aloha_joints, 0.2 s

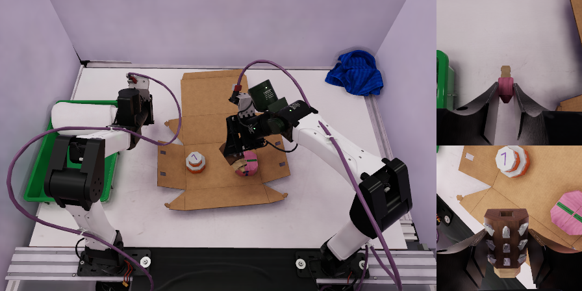R joints 35 93 80 -42 -25 14, 276 -24 176, 20 65 -74, 52 -71 -48, 46. L joints -8 103 55 21 -4 -1, 485 261 82, 89 -4 -45, -6 -100 -3, 17. Camera -178 9 943, 52 1 -85, 1 -100 0
[-0.135, 1.797, 0.952, 0.369, -0.064, -0.012, 0.18, 0.605, 1.617, 1.389, -0.731, -0.429, 0.245, 0.49]

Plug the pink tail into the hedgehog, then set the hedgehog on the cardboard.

[-0.194, 1.662, 0.920, 0.310, -0.107, 0.102, 0.00, 0.605, 1.617, 1.389, -0.731, -0.429, 0.245, 0.02]
